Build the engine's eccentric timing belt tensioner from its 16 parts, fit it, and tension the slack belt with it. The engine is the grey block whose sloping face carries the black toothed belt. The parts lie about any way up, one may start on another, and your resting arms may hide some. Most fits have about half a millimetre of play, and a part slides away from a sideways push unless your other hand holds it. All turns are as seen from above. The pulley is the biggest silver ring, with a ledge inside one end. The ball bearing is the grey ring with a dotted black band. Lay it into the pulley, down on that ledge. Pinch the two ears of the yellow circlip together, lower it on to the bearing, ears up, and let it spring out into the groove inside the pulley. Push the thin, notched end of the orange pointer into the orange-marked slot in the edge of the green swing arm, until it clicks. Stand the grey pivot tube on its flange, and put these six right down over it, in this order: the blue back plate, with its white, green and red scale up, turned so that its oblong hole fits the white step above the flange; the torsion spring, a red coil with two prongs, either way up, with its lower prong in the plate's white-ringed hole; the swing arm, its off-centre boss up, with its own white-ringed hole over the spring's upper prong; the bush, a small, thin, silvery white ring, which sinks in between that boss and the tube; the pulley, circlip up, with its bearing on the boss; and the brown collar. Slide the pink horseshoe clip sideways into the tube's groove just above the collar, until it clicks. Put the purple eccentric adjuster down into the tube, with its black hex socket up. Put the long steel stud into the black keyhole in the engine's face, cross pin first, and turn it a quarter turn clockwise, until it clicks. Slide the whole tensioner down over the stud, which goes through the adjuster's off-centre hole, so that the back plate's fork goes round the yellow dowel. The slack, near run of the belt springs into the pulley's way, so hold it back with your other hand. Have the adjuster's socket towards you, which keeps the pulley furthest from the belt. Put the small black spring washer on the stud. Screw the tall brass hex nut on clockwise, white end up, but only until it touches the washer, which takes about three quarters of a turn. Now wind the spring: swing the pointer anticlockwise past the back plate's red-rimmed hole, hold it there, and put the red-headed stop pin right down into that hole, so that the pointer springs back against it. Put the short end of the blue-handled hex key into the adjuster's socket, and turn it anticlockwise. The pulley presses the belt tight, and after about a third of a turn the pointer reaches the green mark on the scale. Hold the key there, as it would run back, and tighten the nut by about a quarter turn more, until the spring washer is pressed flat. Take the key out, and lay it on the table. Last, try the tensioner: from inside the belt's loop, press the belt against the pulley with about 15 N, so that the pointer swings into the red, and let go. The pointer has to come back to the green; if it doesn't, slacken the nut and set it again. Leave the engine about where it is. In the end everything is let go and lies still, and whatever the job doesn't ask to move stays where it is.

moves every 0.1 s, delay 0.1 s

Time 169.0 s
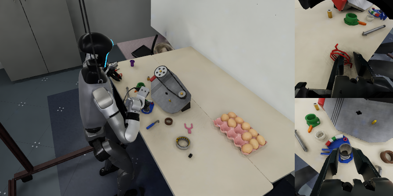C542 R497698458541560569585502447031e476681389 L452712529576555466463494407019e416652518

R500500500500500499469 L495501506502499502485
R500500500500500500469 L495501506502499502485
L495501506502498502485
L495501506502498502490
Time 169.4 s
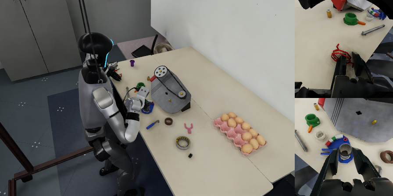C542 R497698458541560569585502447031e476681389 L452712529576555466463494407015e416652518

L495501506502499502490
L495501506502499502490
L495501506502499502490
L495501507502498502490
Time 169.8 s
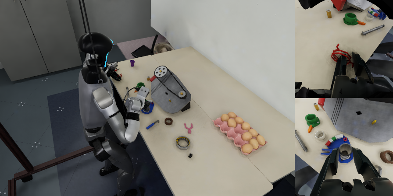C542 R497698458541560569585502447031e476681389 L452712529576555466463494407015e416652518

L495501507502498502490
L495501507502498502490
L495501506502498502490
L495501506502498502490
L496501506502499502490
L496501505
L496501505
L496501504
L496501504
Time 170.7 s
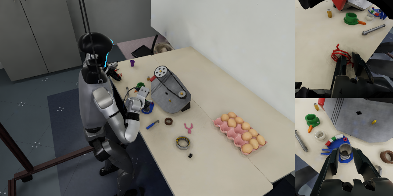C542 R497698458541560569585502447031e476681389 L451712529576556466463494407015e416652518

L496501504
L496501504
L496501504
L497501504
L497501504
L497500504
L497501503
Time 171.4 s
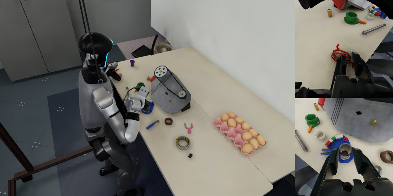C542 R497698458541560569585502447031e476681389 L451712530576556467463495407015e416651518

L497501502
L497500502
L497501502
L497501502
L498500502
L498501502
L498501502
L497501502
L497501502
R499500500500495500490 L500499502503500505490
R499500500500489500490 L503497501505500509490
R499500501500483500490 L503497497505502513490
R499500501500480500490 L500501495504502516490
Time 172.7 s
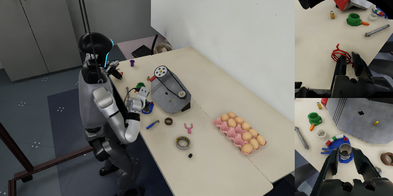C542 R497698458533560573590502457031e477678386 L454709531573562471464498407015e416646518

R499500501500479500490 L499504495505502517490
R499500501500479500490 L499506496506501517490
R499499502501479500490 L500507497506501517490
R499500501501479500490 L503506499506502515490
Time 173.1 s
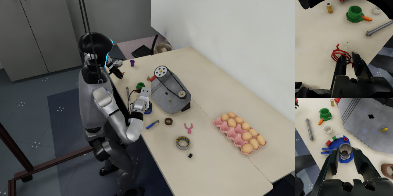C542 R496698458516561578598502478031e480673383 L455709531561574474463498407015e415639518

R499500501501479500490 L504505500506502515490
R499500501501479500490 L505504501507501514490
R499500501501479500490 L506502501507501514490
R500500500500479499490 L506502501507501514490
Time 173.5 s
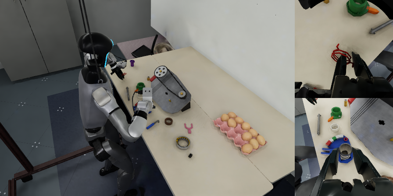C542 R496698458495560580600503504031e483667382 L456711530547586479462498408015e415637517

R500500500500478499490 L506501502507501512490
R500500499500478499490 L506501501506502510490
R501500499501479499490 L505503501504502506490
R500500499501479499490 L505504501503501502490
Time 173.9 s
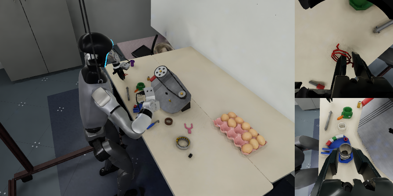C542 R496698458474560576595503530031e486665385 L457712531534593484461498408015e416636518

R500500499501479499490 L505502501
R501500499500479499490 L504500501
R502500499500481499490 L504499500
R502500498500483499490 L504499500
